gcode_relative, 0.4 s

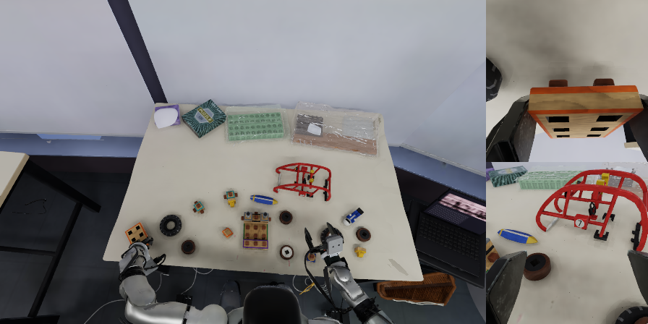R 304 -191 122, 94 28 -20, 28 -96 -5, 80. L 237 451 41, 41 28 -87, -61 79 -4, 63. Camera 71 60 1021, 48 2 -88, 4 -100 0

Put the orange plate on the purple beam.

T1 G91 G1 X-24.0 Y41.3 Z3.6 A4.1 B-7.7 C24.3 S80.8
T2 G91 G1 X3.9 Y-85.2 Z32.2 A-18.2 B12.2 C3.5 S49.9
